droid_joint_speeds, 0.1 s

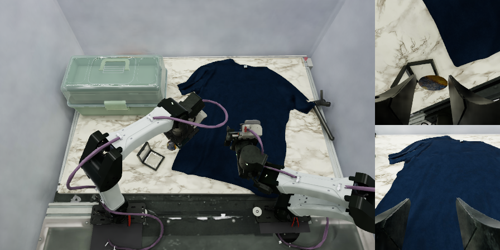R joints 60 59 22 32 59 6, 261 -138 185, 100 2 -7, 2 -100 -2, 64. L joints -47 99 82 -62 -6 1, 244 90 114, 21 -5 -98, -71 -69 -12, 41. Camera -155 38 961, 49 0 -87, -1 -100 -1

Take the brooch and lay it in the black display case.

[0.00, 0.02, -0.01, 0.03, 0.00, 0.00, 0.30, 0.00, -0.14, -0.34, 0.04, 0.10, 0.67, 0.62]
